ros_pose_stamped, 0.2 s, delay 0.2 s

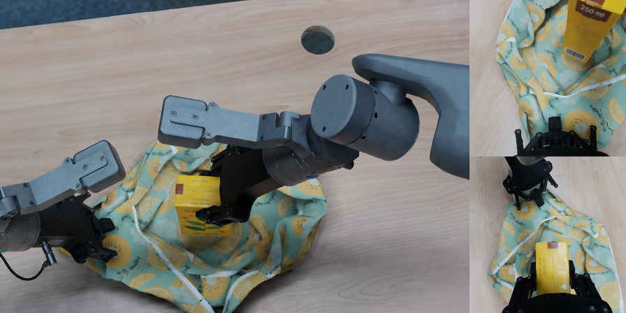R 421 90 128, 10 57 -82, 99 -17 0, 38. L 427 228 40, 20 -54 -82, -94 -34 0, 0. Camera 113 99 941, 40 -5 -92, -12 -99 0
right_pose: {position: {x: 0.4214, y: 0.0899, z: 0.1284}, orientation: {x: -0.728, y: -0.615, z: -0.231, w: 0.193}}
right_gripper: {position: 0.0384}
left_pose: {position: {x: 0.4267, y: 0.2278, z: 0.0404}, orientation: {x: 0.782, y: -0.547, z: 0.246, w: 0.172}}
left_gripper: {position: 0.0000}

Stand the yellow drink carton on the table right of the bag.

right_pose: {position: {x: 0.4227, y: 0.0912, z: 0.1335}, orientation: {x: -0.727, y: -0.614, z: -0.235, w: 0.195}}
right_gripper: {position: 0.0000}
left_pose: {position: {x: 0.4267, y: 0.2278, z: 0.0403}, orientation: {x: 0.782, y: -0.547, z: 0.245, w: 0.172}}
